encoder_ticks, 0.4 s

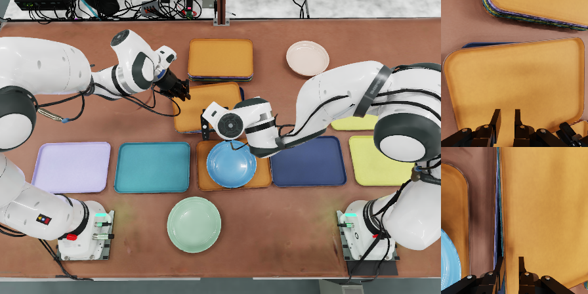R joints 41 28 19 -117 -61 146 11, 372 -5 69, 44 4 -90, 89 10 45, 22. L joints -23 15 -12 -128 -39 151 -2, 467 157 123, 0 -43 -90, 2 -90 43, 21. Camera -102 10 1043, 36 1 -93, 0 -100 -1
2511,2369,2259,714,1352,3711,2178,22,1792,2214,1910,587,1608,3762,2029,21

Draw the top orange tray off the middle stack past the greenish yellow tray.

2519,2384,2255,720,1342,3726,2181,22,1792,2214,1910,587,1608,3763,2029,22
